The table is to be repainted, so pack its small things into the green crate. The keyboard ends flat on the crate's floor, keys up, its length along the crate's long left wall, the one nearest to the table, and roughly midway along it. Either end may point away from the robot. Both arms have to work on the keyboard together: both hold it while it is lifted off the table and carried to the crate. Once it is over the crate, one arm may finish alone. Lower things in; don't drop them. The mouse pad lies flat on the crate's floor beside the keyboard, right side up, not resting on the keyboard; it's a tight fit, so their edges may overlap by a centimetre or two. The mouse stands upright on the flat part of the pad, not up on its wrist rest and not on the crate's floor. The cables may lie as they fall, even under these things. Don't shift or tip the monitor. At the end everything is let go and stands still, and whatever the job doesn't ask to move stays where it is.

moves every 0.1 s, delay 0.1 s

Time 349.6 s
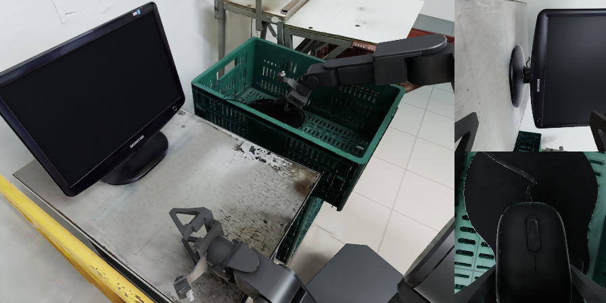C549 R559684473468592523542492591057e632599431 L473642323421517558486401510099e554672248

R499494503
hold
hold
hold
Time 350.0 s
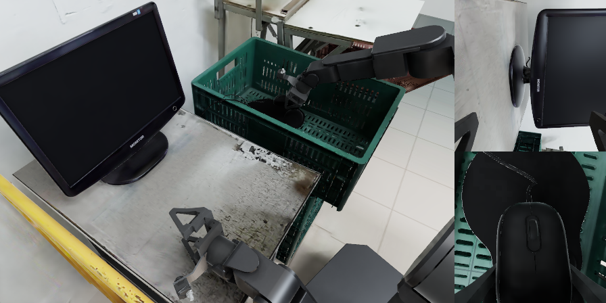C549 R559684474468592524542491590057e630595430 L473642323421517558486401510099e554672248

R499496501
R497495502
R499497501
hold
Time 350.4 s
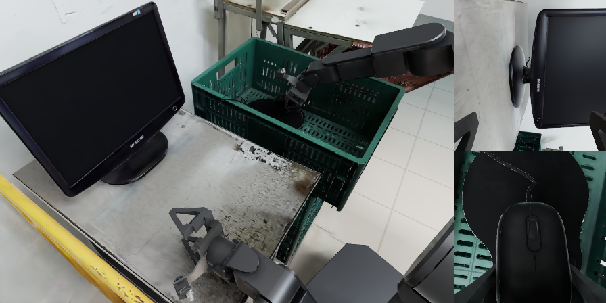C549 R558682474467591524542491590057e629594430 L473642323421517558486401510099e554672248

hold
hold
hold
R490509501500504500500
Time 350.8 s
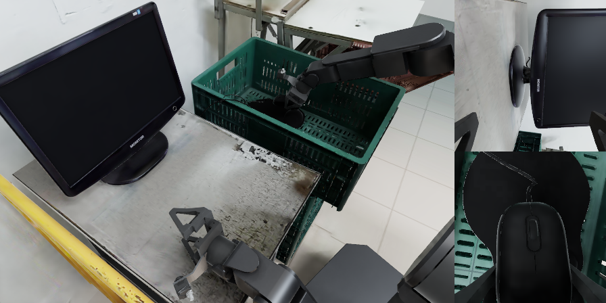C549 R559683474468591524542491590057e627595430 L473642323421517558486401510099e554672248

R479518502500508500500
R471527500500510500500
R475535496499510499500
R484534500499510499500
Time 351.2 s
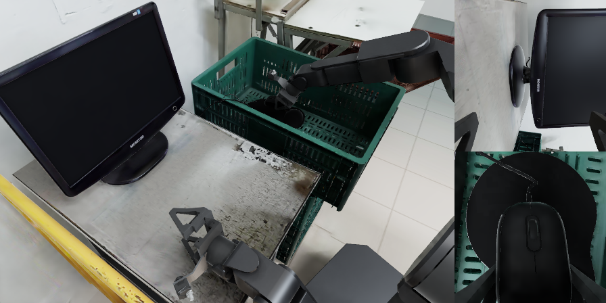C549 R548689474469591528551491585057e616600425 L473642323421517558486401510099e554672248

R486527505500510500500
R492522507500508500500
R498522505500506499500
R504522504499504499500
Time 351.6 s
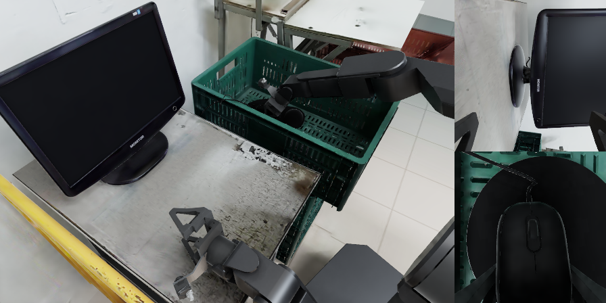C549 R541696475472591531558490581057e605608418 L473642323421517558486401510099e554672248

R506521502499503499500
R507515502500503499533
R506509501500502499533
R505506499499501500523
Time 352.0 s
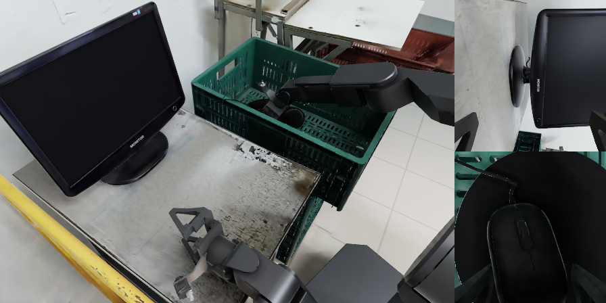C549 R542699476473591532559490580076e601613415 L473642323421517558486401510099e554672248

R504507498499501500505
R503507497
R502507497
R504507498
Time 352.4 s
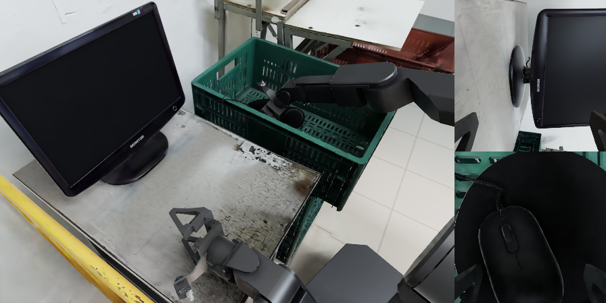C549 R542699476472591532560490580089e601613415 L473642323421517558486401510099e554672248

R504506499
R501503498
R504484495
R507467491
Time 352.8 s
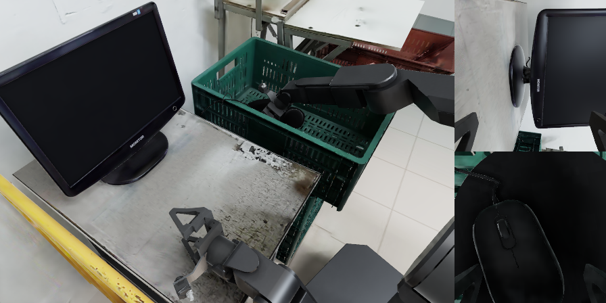C549 R544701475474591532561490578089e603612416 L473642323421517558486401510099e554672248

R507450486499496502500
R504440487500496503500
R508446476499495503500
R514453468498495503500
